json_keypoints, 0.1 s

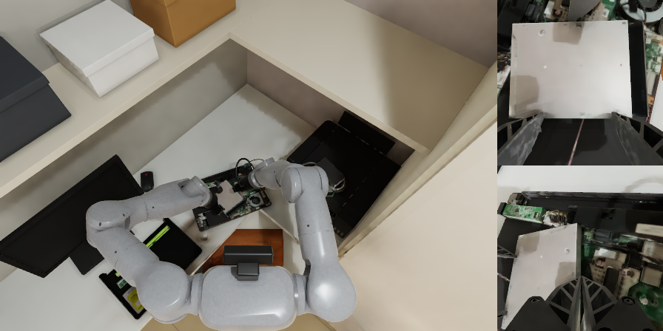R 489 46 40, 13 51 -85, 59 -73 -35, 0. L 414 132 34, 22 -25 -94, -77 -64 -1, 69. Camera -105 8 1260, 51 -1 -86, 0 -100 1
{"right": {"points": [473.4, -16.1, 141.6, 483.5, 52.8, 43.3, 495.3, 38.3, 36.4]}, "left": {"points": [387.3, 162.2, 146.8, 379.7, 103.5, 33.4, 447.6, 160.6, 34.0]}}

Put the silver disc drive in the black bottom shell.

{"right": {"points": [469.2, -10.8, 141.1, 477.7, 59.0, 43.4, 489.5, 44.6, 36.2]}, "left": {"points": [390.3, 158.1, 149.2, 383.6, 98.5, 36.2, 451.4, 155.2, 36.9]}}
